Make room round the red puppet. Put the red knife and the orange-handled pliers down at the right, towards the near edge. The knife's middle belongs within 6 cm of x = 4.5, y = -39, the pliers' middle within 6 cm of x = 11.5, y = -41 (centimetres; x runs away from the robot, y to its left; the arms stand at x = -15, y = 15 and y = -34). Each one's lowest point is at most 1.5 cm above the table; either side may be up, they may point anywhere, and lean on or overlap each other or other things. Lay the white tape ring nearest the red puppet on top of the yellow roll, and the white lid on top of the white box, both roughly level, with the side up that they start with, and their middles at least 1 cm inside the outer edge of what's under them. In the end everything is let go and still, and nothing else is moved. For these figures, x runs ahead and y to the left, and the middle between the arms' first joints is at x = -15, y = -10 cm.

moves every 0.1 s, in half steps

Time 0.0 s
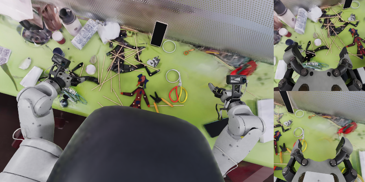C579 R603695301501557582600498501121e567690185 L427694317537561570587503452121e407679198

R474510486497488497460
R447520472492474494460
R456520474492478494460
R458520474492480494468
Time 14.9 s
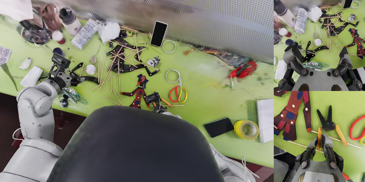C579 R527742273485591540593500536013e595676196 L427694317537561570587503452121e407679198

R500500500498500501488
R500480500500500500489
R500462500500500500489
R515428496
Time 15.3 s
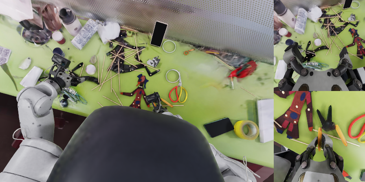C579 R527737272485591538593500536013e596675196 L427694317537561570587503452121e407679198

R534406487
R527436493
R513476501
R504498501
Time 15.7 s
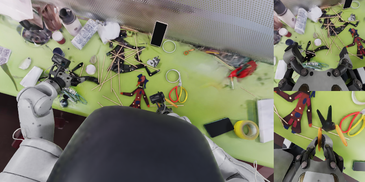C579 R531728271485591539593500536013e601669195 L427694317537561570587503452121e407679198

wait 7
R528502489500490500490
R554502476500482500490
R568506474499486498490
R569508472499486498490
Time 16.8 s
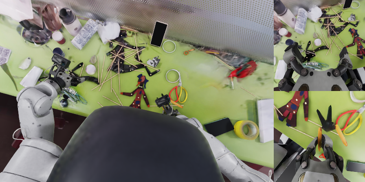C579 R539728267479590538589501546013e608661189 L427694317537561570587503452121e407679198

R571508469499484498490
R578508465499484496490
R552506478499490496490
R554506478499490496490
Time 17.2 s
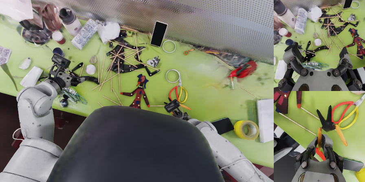C579 R550728263477591536584500554013e614648183 L427694317537561570587503452121e407679198

R557506473500484500490
R580510465497484497490
R556508477497492497490
R555508480499490496490
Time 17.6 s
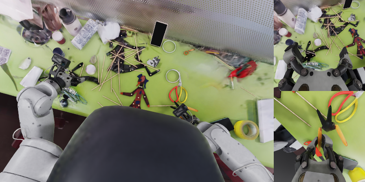C579 R560729258474591533578500562013e617636180 L427694317537561570587503452121e407679198

R557508473500484500490
R578514465497482497490
R554512476497490497490
R546520480499492496490
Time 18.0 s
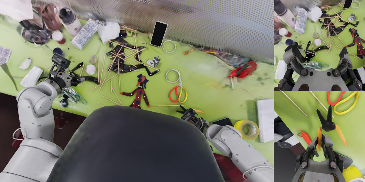C579 R571730254469590530570500571013e618626178 L427694317537561570587503452121e407679198

R542526479499486498490
R551530474498488499490
R541524481498490501490
R526516487
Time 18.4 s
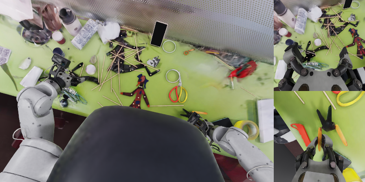C579 R578735250467590527564500577013e618624178 L427694317537561570587503452121e407679198

R513518493
R505522495
R502524493500498500490
R501520496
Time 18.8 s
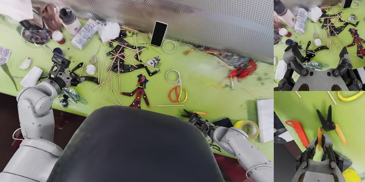C579 R580738250467591527563499578013e618626178 L427694317537561570587503452121e407679198

R499518496
R499518496
R499518496
R501514496
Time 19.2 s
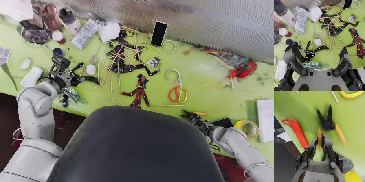C579 R581741249467591527563499578013e618628178 L427694317537561570587503452121e407679198

R499510496498498501521
R497508497498498501521
R498504499500500500517
hold
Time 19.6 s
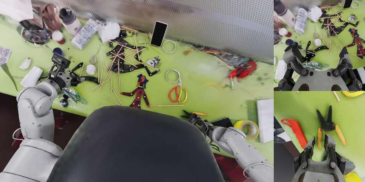C579 R580742249467591527562500578031e618629178 L427694317537561570587503452121e407679198

hold
R499502496
R499502496
R499502496
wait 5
R498466509
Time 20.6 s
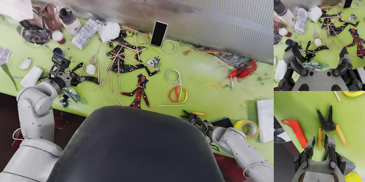C579 R580741249467591526563500578032e618629178 L427694317537561570587503452121e407679198

R494430518500496500500
R489434546502490499540
R486458564501488498540
R477470572502490501540
